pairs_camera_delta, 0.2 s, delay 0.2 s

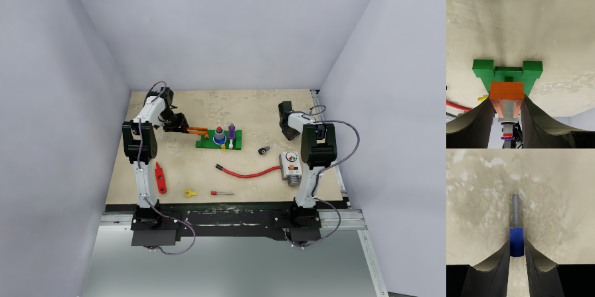R 363 -61 1109, 56 17 81, 43 78 -46, 15. L -185 -95 1062, 26 47 84, 5 -88 47, 30. Camera 966, -1 -48 -88

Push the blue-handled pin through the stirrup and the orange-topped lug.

R: position x=-7 y=-11 z=-33 rotation rx=+2.2 ry=-0.8 rz=-1.4 grip=-15 | L: position x=+1 y=-4 z=-7 rotation rx=+3.0 ry=+0.6 rz=+0.2 grip=-14
